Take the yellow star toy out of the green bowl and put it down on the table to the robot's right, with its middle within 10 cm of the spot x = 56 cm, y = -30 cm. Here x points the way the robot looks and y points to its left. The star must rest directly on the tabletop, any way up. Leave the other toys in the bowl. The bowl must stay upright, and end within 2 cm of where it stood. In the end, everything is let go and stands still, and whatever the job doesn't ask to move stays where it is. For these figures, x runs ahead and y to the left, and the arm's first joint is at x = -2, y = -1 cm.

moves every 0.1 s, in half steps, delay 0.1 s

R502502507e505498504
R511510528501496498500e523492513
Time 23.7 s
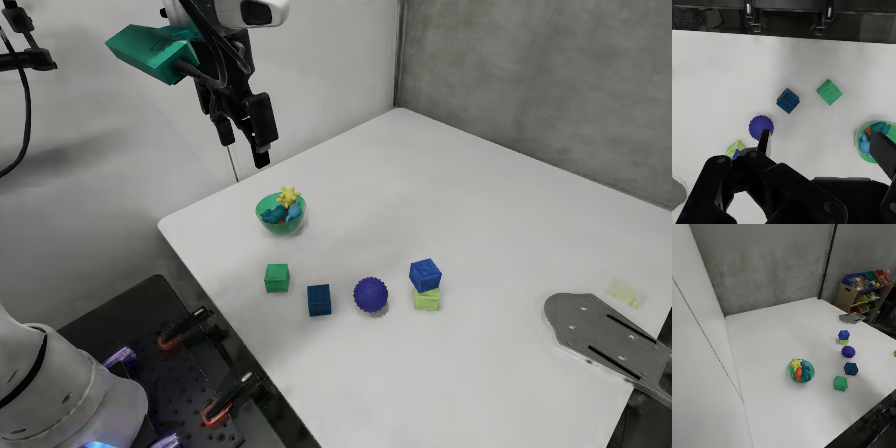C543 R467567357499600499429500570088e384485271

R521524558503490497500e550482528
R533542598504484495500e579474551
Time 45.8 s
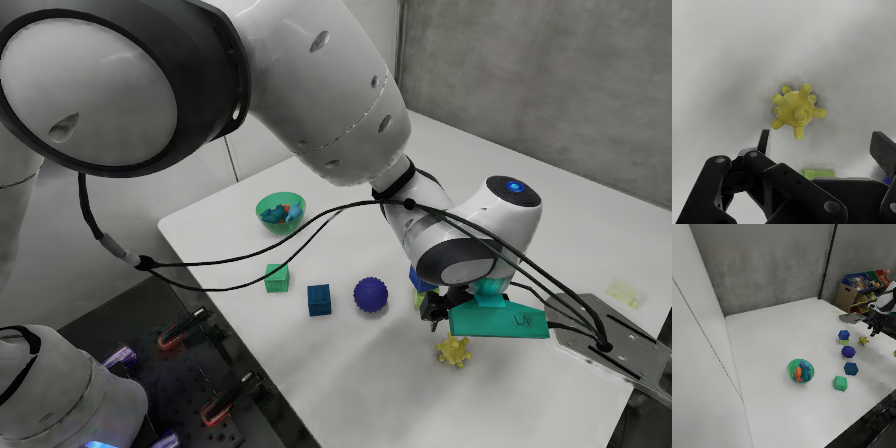C543 R556654335499600500400499506088e468515311

R502488501
R502494501
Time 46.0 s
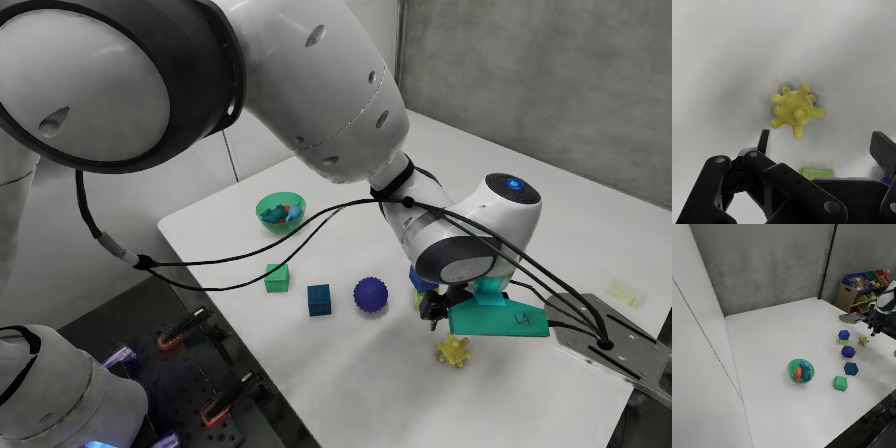C543 R556654335499600500400499506088e468515311

hold
R500504500
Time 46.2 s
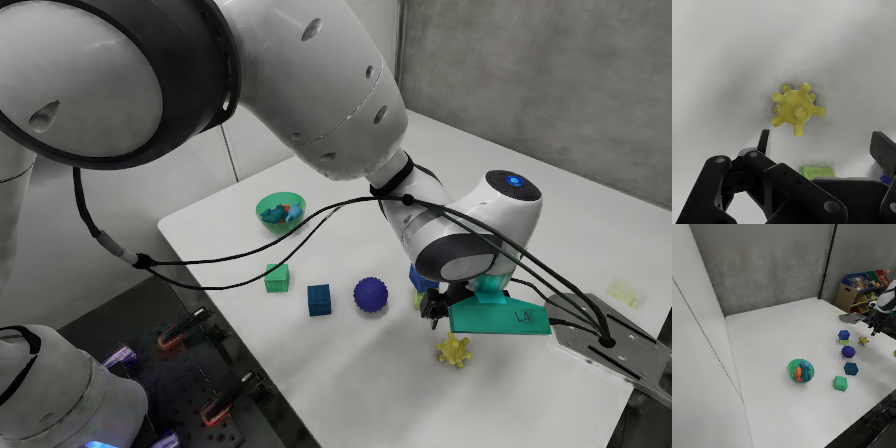C543 R556652335500600500400500506088e467514311

R500506500
R502504501
R502504501
R504504501
R504504501
R504504501
R504504501
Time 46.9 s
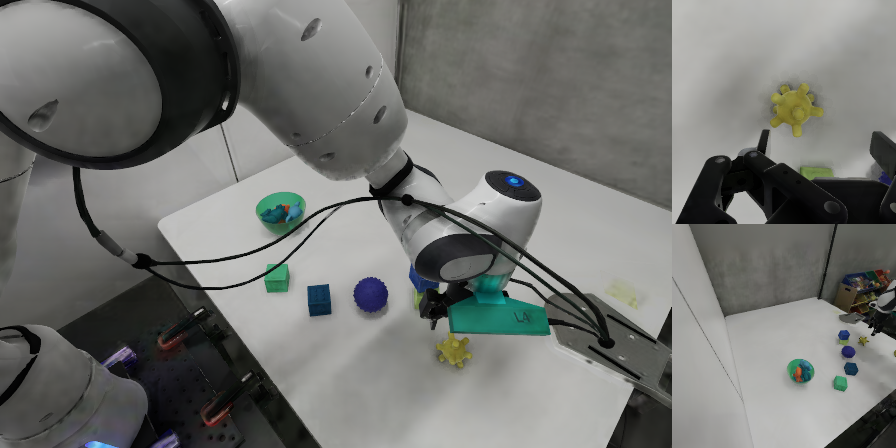C543 R556652334499600500400500506088e467514311

R504504501
R504504501
R504504501
R504502501
R504502501
R506500502
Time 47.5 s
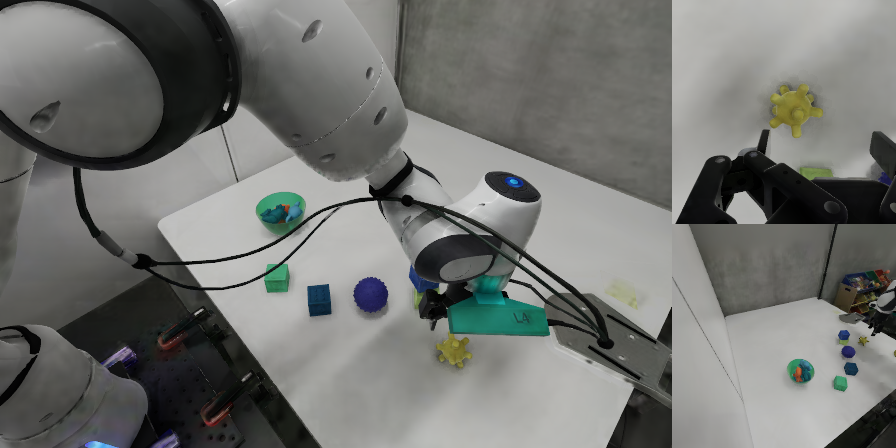C543 R556653334499600499400499506088e467514311

R504500501
hold
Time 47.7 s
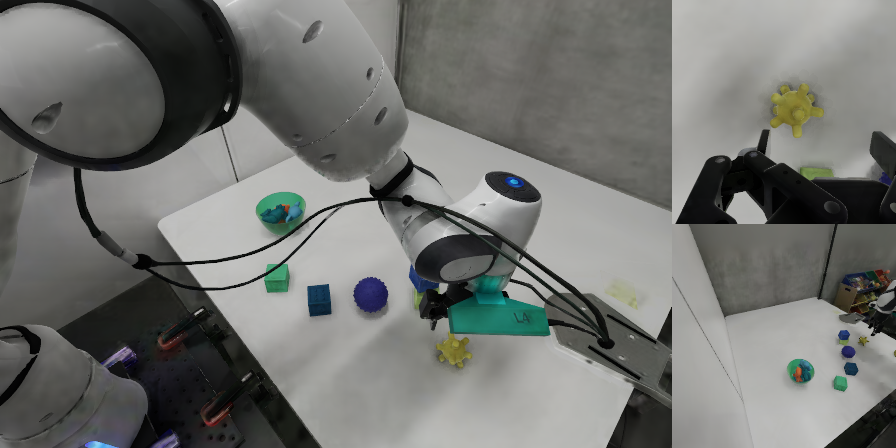C543 R556653335499600500400500506088e467514311

hold
hold
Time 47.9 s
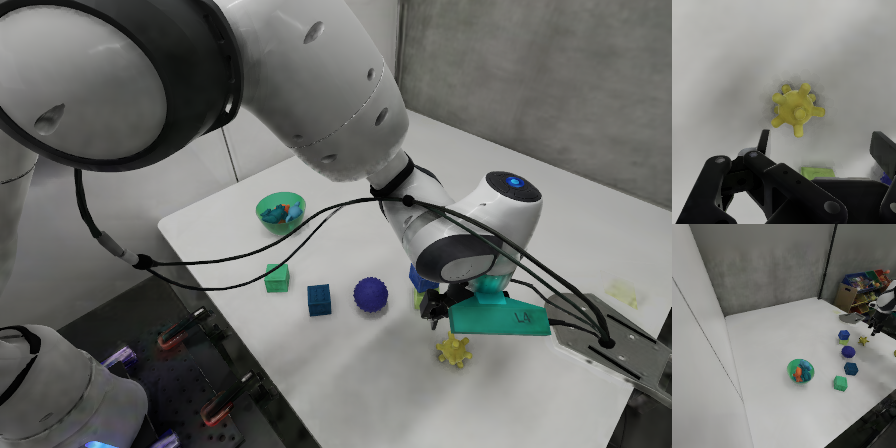C543 R556653335500600500400500506088e467514311

done
